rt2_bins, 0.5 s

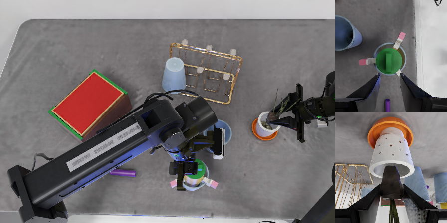R 357 -295 111, 12 67 -73, -99 17 0, 31. L 188 -38 210, -4 -25 -97, -100 7 2, 30. Camera 1 -6 864, 44 3 -90, 2 -100 -3

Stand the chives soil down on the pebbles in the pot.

0 128 128 119 128 128 128 189 128 128 128 128 128 128 173
